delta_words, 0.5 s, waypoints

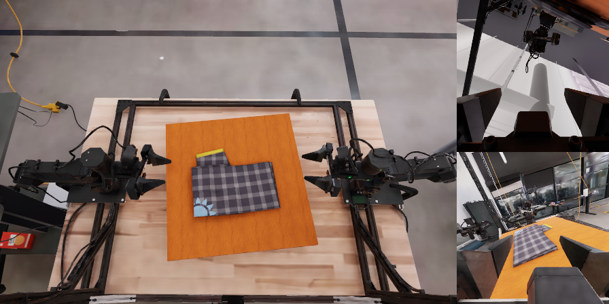R 241 811 312, -100 2 9, 9 30 95, 80. L -196 812 298, 100 -6 -5, 7 38 92, 80. Camera 1024, 0 91 41, 100 0 0

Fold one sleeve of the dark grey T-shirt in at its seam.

R right 13 up 97 away 11 tipaway 10 tipright 11
